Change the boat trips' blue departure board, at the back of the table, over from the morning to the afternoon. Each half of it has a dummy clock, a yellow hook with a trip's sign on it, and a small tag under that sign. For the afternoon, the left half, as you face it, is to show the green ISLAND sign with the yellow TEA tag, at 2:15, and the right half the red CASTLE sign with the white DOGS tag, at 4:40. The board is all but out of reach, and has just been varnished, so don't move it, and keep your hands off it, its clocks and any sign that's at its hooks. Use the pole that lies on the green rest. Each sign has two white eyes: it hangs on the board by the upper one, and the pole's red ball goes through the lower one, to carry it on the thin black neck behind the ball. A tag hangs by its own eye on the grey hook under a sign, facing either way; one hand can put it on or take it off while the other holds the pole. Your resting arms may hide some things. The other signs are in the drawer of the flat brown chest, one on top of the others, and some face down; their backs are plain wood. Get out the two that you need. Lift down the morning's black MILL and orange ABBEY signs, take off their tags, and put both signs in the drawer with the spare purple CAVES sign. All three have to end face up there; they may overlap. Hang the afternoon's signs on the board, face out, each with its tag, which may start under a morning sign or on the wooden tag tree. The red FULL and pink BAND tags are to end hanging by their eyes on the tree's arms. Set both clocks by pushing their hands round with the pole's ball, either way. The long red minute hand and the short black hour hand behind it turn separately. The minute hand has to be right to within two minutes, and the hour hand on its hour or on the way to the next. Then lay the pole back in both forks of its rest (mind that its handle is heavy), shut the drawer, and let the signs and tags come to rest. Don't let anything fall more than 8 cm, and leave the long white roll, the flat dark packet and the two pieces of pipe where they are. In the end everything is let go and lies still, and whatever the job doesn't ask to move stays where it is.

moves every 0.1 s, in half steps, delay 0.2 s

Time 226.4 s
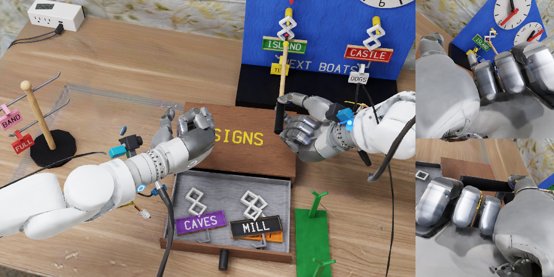C553 R533675404423500564511402513011e599606288 L487676401494500600600500506050e388625299

R497502484
R496502482
R498502482
R499502484
R497502484
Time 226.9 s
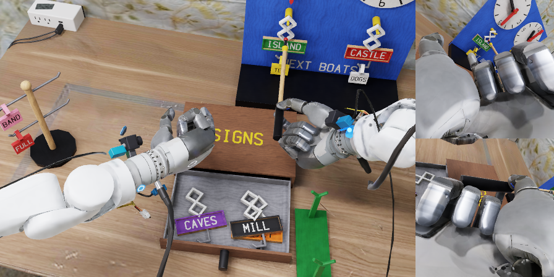C553 R532675400423500564511402513011e602606286 L487676401494500600600500506050e388625299

R498502490
R499502496
hold
Re501510496
R487468478504500509491
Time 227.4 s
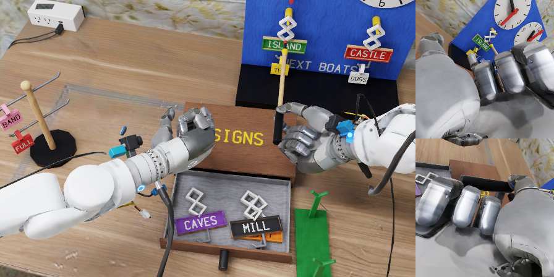C553 R532675399423500564511402514011e605605282 L487676401494500600600500506050e388625299

R475432456508500519491e538490455
R469414459509500523491
R472412473507500523491
R481412506507500523491
R487412533509500523491
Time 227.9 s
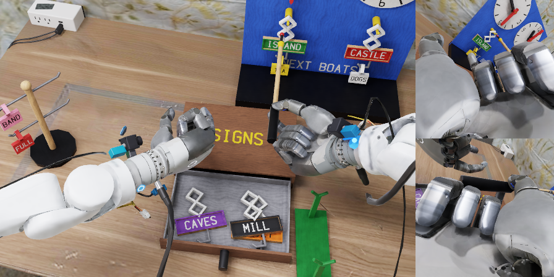C553 R526658391425484564528404509011e608605278 L487676401494500600600500506050e388625299

R491412557509500523491
R491414565508500521491e474514532
R497446544506502511491e482516520
R499482515
hold
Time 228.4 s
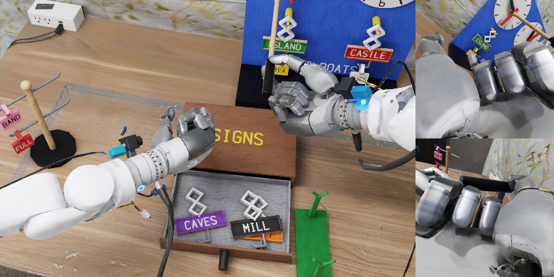C553 R525641402429468563543410503011e607604280 L487676401494500600600500506050e388625299

hold
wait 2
R500498510500498500491
R500498518
R504496530
R505496534
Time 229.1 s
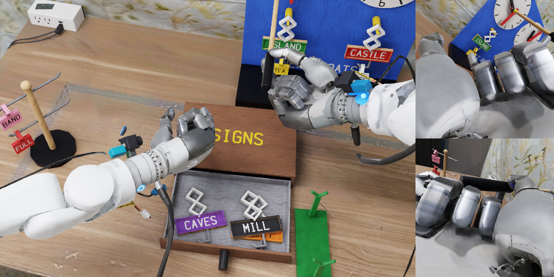C553 R525642405428469562543410504011e604605283 L487676401494500600600500506050e388625299

R505496536
R505498536e470516525
R503490522e481516514
R500484508
R498480500
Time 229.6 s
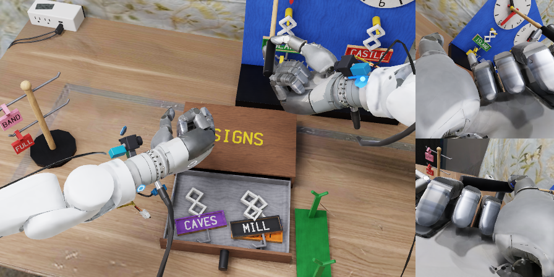C553 R526641411428469562543410503011e600606287 L487676401494500600600500506050e388625299

R500482498
R504480501
R507478503e500508498
R508478500e499512496
R506480499
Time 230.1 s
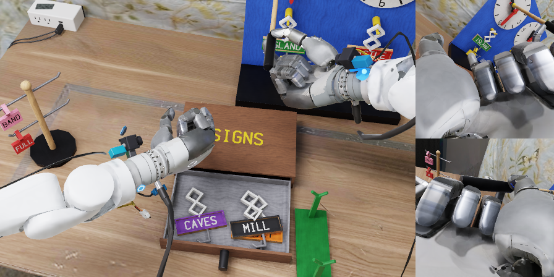C553 R526637411428469562542409504011e600606287 L487676401494500600600500506050e388625299

R508484498
R512484500
R514484499
R516482499e501508496
R516486499e499512496
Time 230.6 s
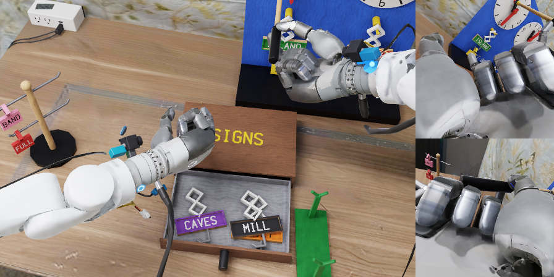C553 R528633411428469562543410504011e601607286 L487676401494500600600500506050e388625299

R514488499
R514492499
R518494498
R522496497
R520494498
